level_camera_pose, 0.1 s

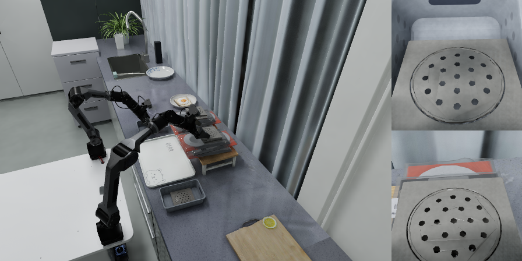R 37 752 1040, 79 55 28, 34 0 -94, 104. L -290 910 1349, 50 85 17, 32 0 -95, 100. Camera 977, 0 59 81, 100 0 0
R509688510579555528534500406104 L428728587550585517532500405100

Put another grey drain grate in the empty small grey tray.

R509688510578555528534499406104 L428727587550585517532500405088
